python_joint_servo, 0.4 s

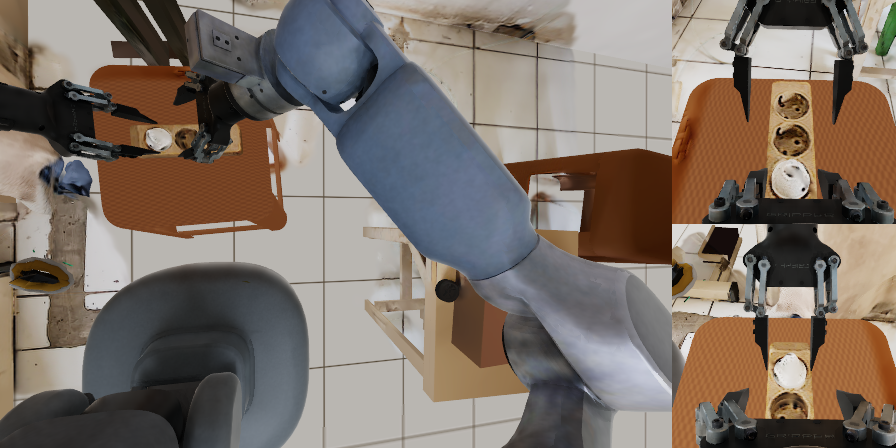R joints -9 43 -36 90 23 -18 -59, 441 -46 539, -6 67 -74, 100 9 0, 79. L joints -40 -56 110 -96 -74 1 18, 435 2 516, 5 -64 -77, -100 -9 0, 47. Camera 296 -199 1011, 0 -20 -98, 0 -98 20
right.servo_j([-0.161, 0.755, -0.631, 1.569, 0.399, -0.322, -1.037])
right.gripper.move(0.079)
left.servo_j([-0.699, -0.980, 1.923, -1.684, -1.284, 0.020, 0.312])
left.gripper.move(0.047)

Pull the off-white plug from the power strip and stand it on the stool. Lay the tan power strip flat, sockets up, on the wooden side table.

right.servo_j([-0.173, 0.778, -0.641, 1.562, 0.390, -0.330, -1.014])
right.gripper.move(0.078)
left.servo_j([-0.698, -0.982, 1.919, -1.680, -1.283, 0.018, 0.313])
left.gripper.move(0.046)
